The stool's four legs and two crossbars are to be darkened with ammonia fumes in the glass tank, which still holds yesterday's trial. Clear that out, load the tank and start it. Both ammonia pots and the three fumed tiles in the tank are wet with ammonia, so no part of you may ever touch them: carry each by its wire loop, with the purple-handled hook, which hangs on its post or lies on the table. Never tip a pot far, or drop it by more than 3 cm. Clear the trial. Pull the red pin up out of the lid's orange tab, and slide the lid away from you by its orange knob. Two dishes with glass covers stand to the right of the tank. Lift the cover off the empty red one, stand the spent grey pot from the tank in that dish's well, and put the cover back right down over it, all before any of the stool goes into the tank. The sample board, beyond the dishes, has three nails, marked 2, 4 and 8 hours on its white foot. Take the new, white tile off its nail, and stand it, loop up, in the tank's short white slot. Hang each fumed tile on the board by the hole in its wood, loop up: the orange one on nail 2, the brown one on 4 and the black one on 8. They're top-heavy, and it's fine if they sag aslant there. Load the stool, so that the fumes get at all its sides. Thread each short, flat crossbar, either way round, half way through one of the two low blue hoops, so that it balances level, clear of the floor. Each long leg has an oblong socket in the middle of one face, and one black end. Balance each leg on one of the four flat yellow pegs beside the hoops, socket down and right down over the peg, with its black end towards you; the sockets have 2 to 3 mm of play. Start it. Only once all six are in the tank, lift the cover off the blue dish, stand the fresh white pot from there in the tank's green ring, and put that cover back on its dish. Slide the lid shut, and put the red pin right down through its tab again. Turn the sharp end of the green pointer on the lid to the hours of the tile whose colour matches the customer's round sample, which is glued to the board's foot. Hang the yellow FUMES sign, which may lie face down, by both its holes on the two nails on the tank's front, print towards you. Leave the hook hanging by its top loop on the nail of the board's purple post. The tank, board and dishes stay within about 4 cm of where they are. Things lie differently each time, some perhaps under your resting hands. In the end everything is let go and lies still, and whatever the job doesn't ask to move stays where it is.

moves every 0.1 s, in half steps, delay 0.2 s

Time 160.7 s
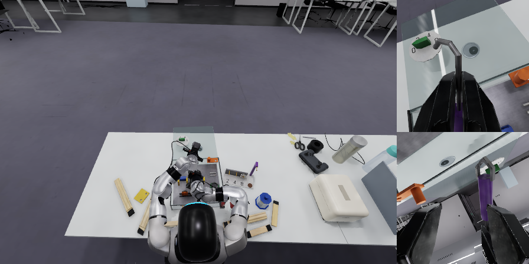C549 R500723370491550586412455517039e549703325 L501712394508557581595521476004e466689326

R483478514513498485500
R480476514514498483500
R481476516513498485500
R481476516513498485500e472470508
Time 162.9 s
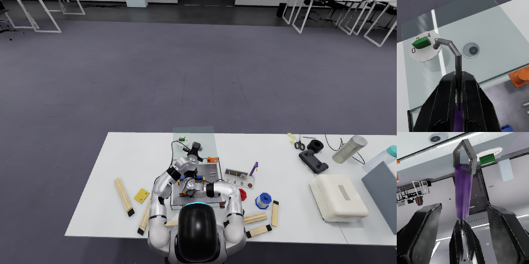C549 R495720377499540592405471512039e540698327 L501712394508557582595521476004e466689326

R500514524
R503512521
R502510513
R502510510
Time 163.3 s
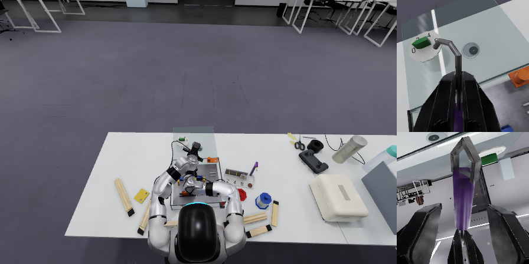C549 R495722381499539592405470512039e539698327 L501712394508557582595521476004e466689326

R499512510
R499510507
R502510510
R504512511
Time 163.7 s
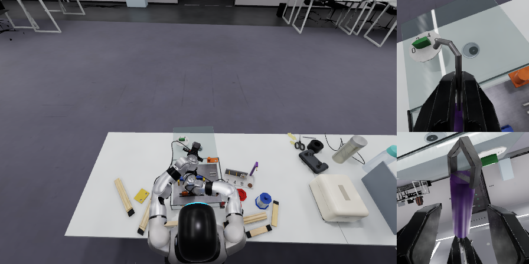C549 R495723383499540592405470512039e538699327 L501712394508557582595521476004e466689326

R502512507
R500508503
R500506500
R500506500
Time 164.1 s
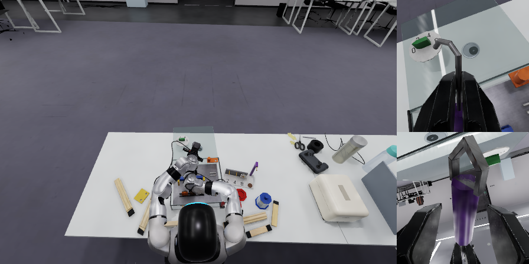C549 R495723385499540592405470512039e538699327 L501712394508557582595521476004e466689326

R500504500
R501504498
R501504498
hold
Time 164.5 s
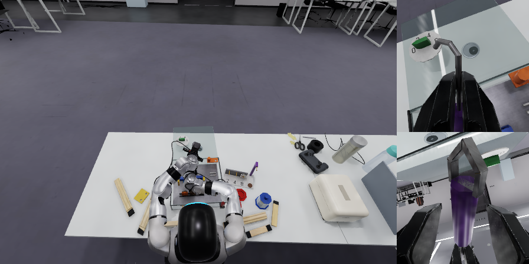C549 R495724385499540592405470512039e538699327 L501712394508557582595521476004e466689326

hold
hold
R500500500499502502461
R500500500499502502461
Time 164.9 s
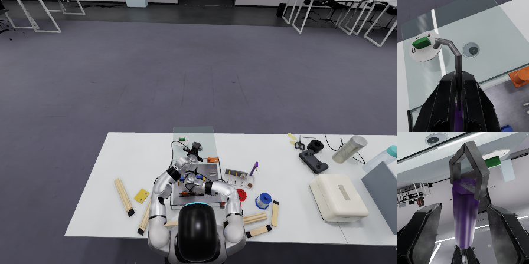C549 R495724385499541591405470513039e538699327 L501712394508557582595521476004e466689326

R500500500500500500477
R500500500500500500485
R500500500500500500485
R500500500500500500485
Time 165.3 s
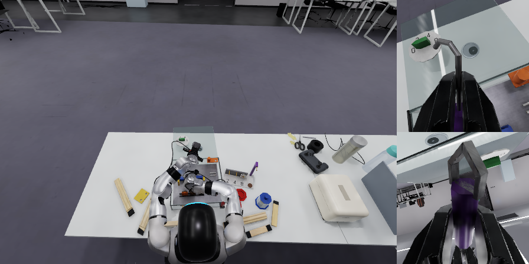C549 R495724385499541591406470513016e538699327 L501712393509557581595521475004e466689326

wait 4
L499500502500500500522
L499500502500500500522
L500500500500500500515
hold
hold
hold
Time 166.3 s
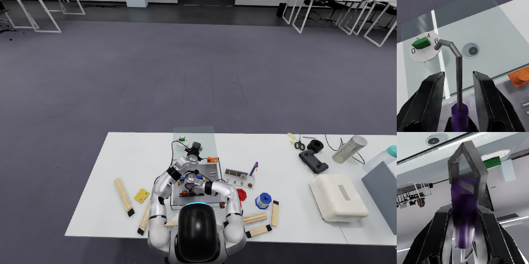C549 R495724385499541591406470513016e538699327 L501712394509557582595521475025e466689326

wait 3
L497488479
L495474459
L504466440498504499500
L508464436498506499500
L506478456498506499500
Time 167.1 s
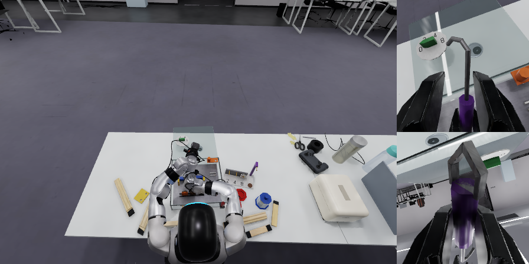C549 R495724385499541591406470513016e538699327 L499708390506556583595522478025e464689325

L507494477e502516501
L504504493e507516501
L500504497
L496500499
